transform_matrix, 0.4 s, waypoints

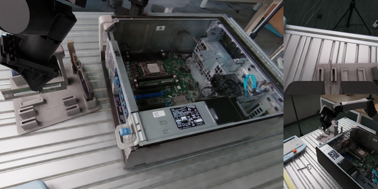R 574 -60 115, 50 -42 -76, -70 -71 -7, 0. Camera 751 198 476, -60 -5 -80, -32 93 18
matrix: 0.513 -0.698 0.500 0.574 -0.562 -0.713 -0.419 -0.060 0.649 -0.066 -0.758 0.115; gripper: 0.000

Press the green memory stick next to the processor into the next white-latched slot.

matrix: 0.517 -0.696 0.499 0.573 -0.561 -0.716 -0.417 -0.059 0.647 -0.064 -0.760 0.112
